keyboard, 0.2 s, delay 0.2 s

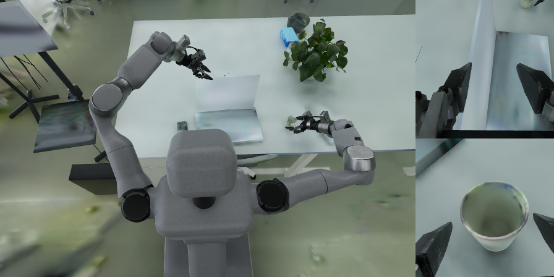R 487 1154 702, -56 65 51, 68 1 73, 88. L 10 864 804, 70 71 11, 19 -5 -98, 50. Camera 1192, 0 89 46, 100 0 0

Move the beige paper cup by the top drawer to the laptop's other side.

R> d14 r27 s12 L> x1
